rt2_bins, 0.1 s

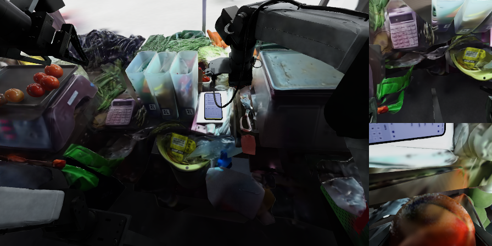R 481 -66 212, 43 -11 -90, 90 5 43, 54. L 272 348 402, 46 -2 -89, -3 -100 1, 98. Camera -14 18 566, 62 16 -77, 16 -98 -8

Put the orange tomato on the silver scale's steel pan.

0 124 128 133 127 128 128 122 128 128 128 128 128 128 0
